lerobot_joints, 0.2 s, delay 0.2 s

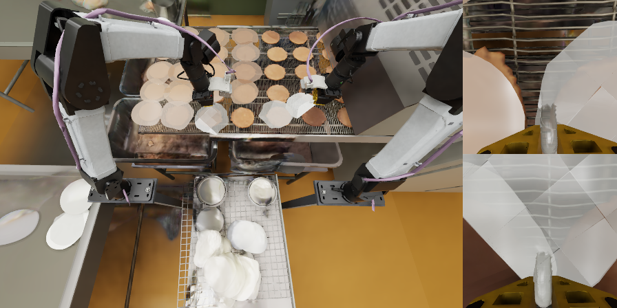R joints 5 113 76 -53 -8 -85, 353 -316 402, -1 14 -99, 100 0 -1, 8. L joints -36 122 92 -53 8 53, 336 101 409, 1 -18 -98, -100 -2 -1, 8. Camera -78 11 926, 36 1 -93, 1 -100 0
{"right_j1.pos": 5.3, "right_j2.pos": 113.3, "right_j3.pos": 76.4, "right_j4.pos": -53.2, "right_j5.pos": -8.0, "right_j6.pos": -85.1, "right_grip.pos": 9, "left_j1.pos": -35.7, "left_j2.pos": 122.3, "left_j3.pos": 91.7, "left_j4.pos": -52.6, "left_j5.pos": 8.3, "left_j6.pos": 52.5, "left_grip.pos": 9}

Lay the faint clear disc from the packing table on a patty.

{"right_j1.pos": 5.3, "right_j2.pos": 113.3, "right_j3.pos": 76.4, "right_j4.pos": -53.2, "right_j5.pos": -8.0, "right_j6.pos": -85.1, "right_grip.pos": 0, "left_j1.pos": -34.8, "left_j2.pos": 124.5, "left_j3.pos": 93.5, "left_j4.pos": -52.7, "left_j5.pos": 10.2, "left_j6.pos": 54.4, "left_grip.pos": 0}
